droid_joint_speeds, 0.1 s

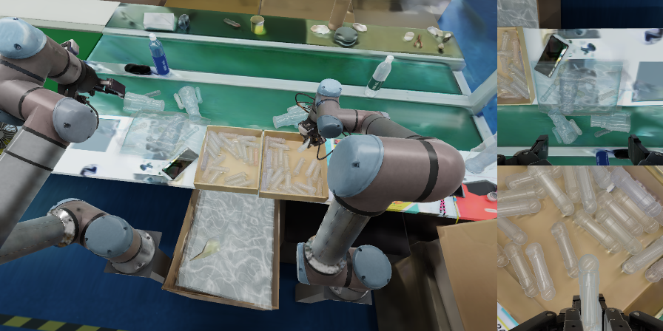R joints 91 -76 113 -125 -88 45, 507 -235 88, -2 2 -100, 68 73 0, 20. L joints 72 -126 112 -101 -83 -15, 370 439 421, 46 -1 -89, 1 100 -1, 87. Camera -171 -30 1003, 51 3 -86, 11 -99 2

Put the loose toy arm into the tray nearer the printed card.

[-0.01, -0.01, 0.00, 0.00, 0.00, -0.01, 1.00, 0.00, 0.00, 0.00, 0.00, 0.00, 0.00, 0.00]
